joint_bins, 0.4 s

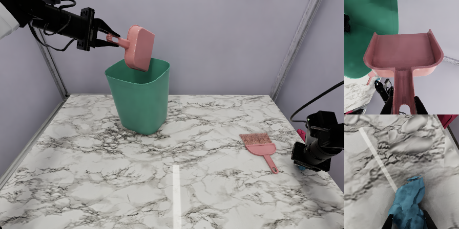R joints -8 90 41 -21 8 18, 304 -474 15, 33 -18 -92, -49 -87 0, 28. L joints -17 112 133 -54 34 -84, 457 166 394, 52 -73 -45, 44 -23 87, 21. Camera -90 -1 568, 77 -1 -64, 0 -100 1

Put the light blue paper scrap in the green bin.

128 127 129 126 128 128 0 129 95 105 122 90 157 0
